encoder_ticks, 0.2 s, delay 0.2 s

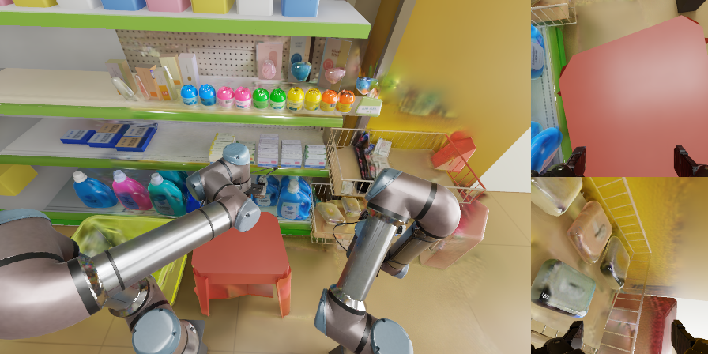R joints 61 -44 131 -235 -112 104, 530 -572 367, 50 -71 -50, 29 -40 87, 87. L joints 45 -100 113 -103 -91 -126, 384 125 574, 0 0 -100, -99 14 0, 88. Camera -124 36 1320, 69 1 -72, 3 -100 2
2746,1544,3543,-621,773,3230,87,2565,914,3330,876,1017,616,88

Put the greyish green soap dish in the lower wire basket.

2366,1403,3730,-554,1279,2869,88,2565,914,3330,876,1017,616,88
